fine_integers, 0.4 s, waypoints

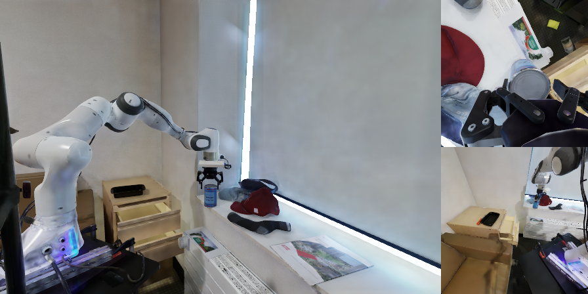R 672 -223 141, -4 0 -100, -43 90 2, 86. Camera -399 -800 540, 89 43 -13, 44 -90 2
67163,-22336,14083,6821,-30277,-187,8560

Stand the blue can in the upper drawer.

67919,-22542,12790,6976,-30648,-85,8560
